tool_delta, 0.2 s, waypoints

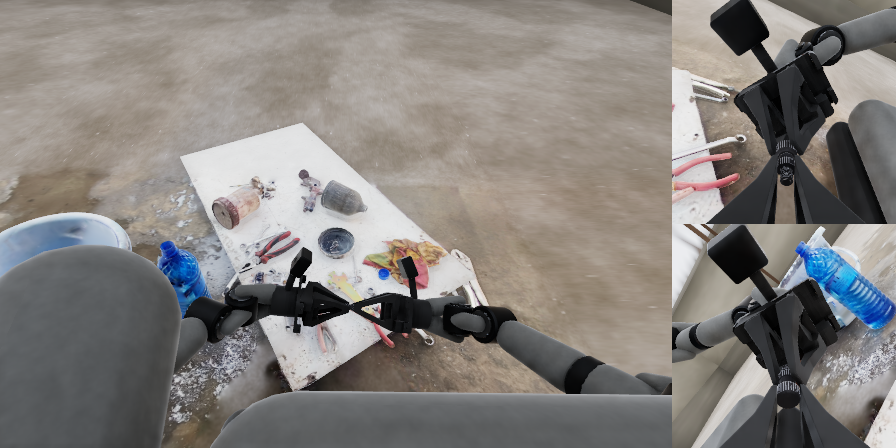R 51 569 338, -99 -13 2, -9 80 59, 13. L 20 566 338, 99 13 -3, 3 -38 -93, 10. Base. Camera 767, 1 71 71, 100 -1 0

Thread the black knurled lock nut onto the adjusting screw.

R499500501500500500487 L499500493501500500490
